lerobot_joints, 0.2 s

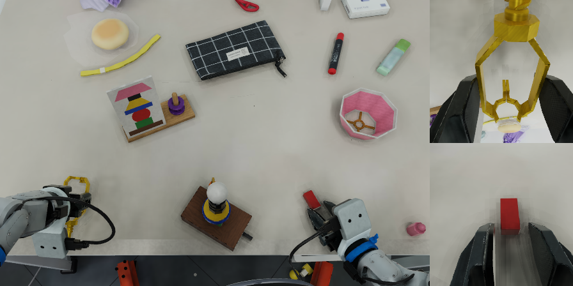R joints -53 -89 121 -31 59 -44 -35, 218 -194 19, 84 24 -49, 28 -96 0, 33. L joints -90 93 -102 -4 76 -40 -3, 304 265 43, 42 -7 -90, 22 98 2, 46. Camera 76 32 671, 43 -7 -90, -15 -99 0
{"right_j1.pos": -53.0, "right_j2.pos": -89.2, "right_j3.pos": 120.9, "right_j4.pos": -30.8, "right_j5.pos": 58.6, "right_j6.pos": -43.7, "right_j7.pos": -34.6, "right_grip.pos": 40, "left_j1.pos": -89.9, "left_j2.pos": 92.7, "left_j3.pos": -102.4, "left_j4.pos": -3.5, "left_j5.pos": 76.1, "left_j6.pos": -39.6, "left_j7.pos": -2.6, "left_grip.pos": 55}

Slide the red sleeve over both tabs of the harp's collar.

{"right_j1.pos": -52.5, "right_j2.pos": -89.0, "right_j3.pos": 121.1, "right_j4.pos": -31.1, "right_j5.pos": 58.5, "right_j6.pos": -43.6, "right_j7.pos": -34.9, "right_grip.pos": 40, "left_j1.pos": -92.4, "left_j2.pos": 94.3, "left_j3.pos": -101.5, "left_j4.pos": -4.2, "left_j5.pos": 75.0, "left_j6.pos": -43.6, "left_j7.pos": -2.4, "left_grip.pos": 0}
